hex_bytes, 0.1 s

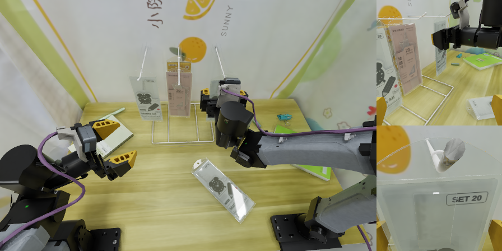R 122 393 400, 5 3 100, 100 -5 -5, 84. L -152 388 217, 81 0 59, 59 0 -81, 92. Camera 620, 3 83 56, 100 -3 0

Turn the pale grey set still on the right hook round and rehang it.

8058058048008008004B0800800800800800800000
